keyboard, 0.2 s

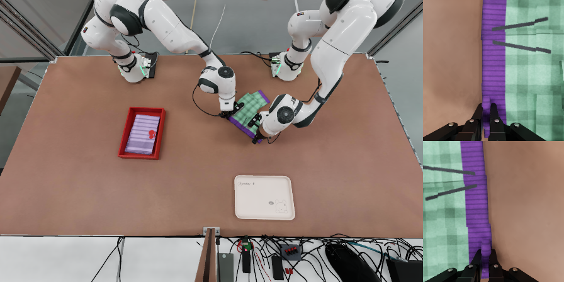R 88 922 488, 9 99 -11, -72 -1 -69, 12. L 249 922 342, -9 99 9, 66 -1 75, 11. Camera 939, -1 94 33, 100 2 0

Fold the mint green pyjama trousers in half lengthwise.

R> x12 L> x11
